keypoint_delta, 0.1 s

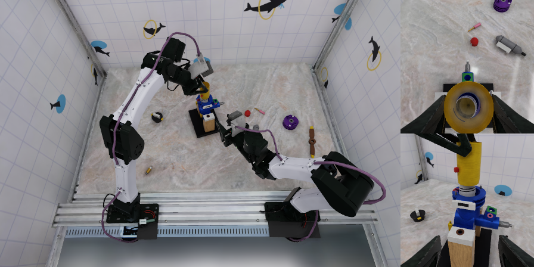R 55 751 478, -52 9 85, 85 0 52, 50. L -18 685 592, 67 72 21, 29 2 -96, 39. Camera 945, -4 87 49, 100 4 0

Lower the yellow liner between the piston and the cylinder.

R500502501505502502498501497 L500495500500496514506496493
